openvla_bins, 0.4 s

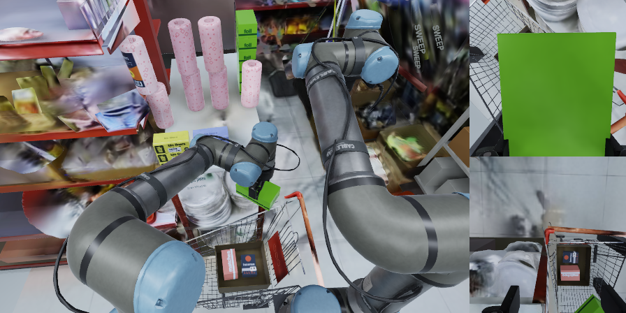R 319 -137 850, 2 64 77, 12 76 -63, 78. L 100 129 958, 3 63 77, 56 -65 51, 77. Camera 830, -3 -63 -77

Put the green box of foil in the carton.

128 128 128 128 128 128 229 122 191 183 129 153 158 105
